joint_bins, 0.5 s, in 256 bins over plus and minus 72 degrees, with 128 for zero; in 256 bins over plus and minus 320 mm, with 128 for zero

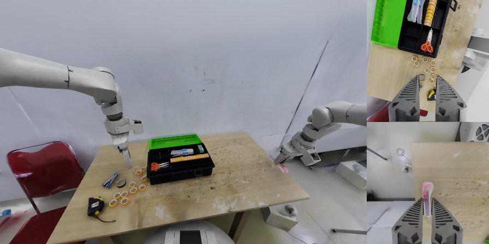R joints 16 -61 -112 -55 -102 49 -25, 435 -530 71, 27 4 -96, -16 99 0, 27. L joints -47 52 130 -104 -54 60 -44, 348 288 187, 0 0 -100, -91 -41 0, 57. Base. Camera -120 26 672, 87 0 -50, -1 -100 -1

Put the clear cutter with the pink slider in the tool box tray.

125 124 149 102 204 141 215 49 128 128 128 128 128 128 128 124 128 128 128
